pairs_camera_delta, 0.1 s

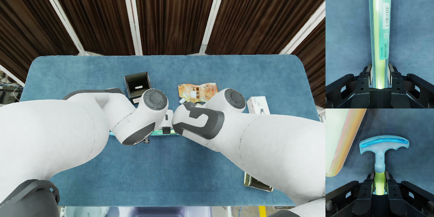R 116 93 840, -26 37 89, 3 93 -38, 16. L -77 99 836, -17 38 91, 3 92 -38, 27. Camera 838, 0 -38 -93

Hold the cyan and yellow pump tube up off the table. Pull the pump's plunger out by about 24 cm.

R: position x=-5 y=-2 z=-51 rotation rx=-0.1 ry=+0.0 rz=+0.0 grip=-16 | L: position x=-5 y=-3 z=-50 rotation rx=-0.1 ry=+0.0 rz=-0.1 grip=-27
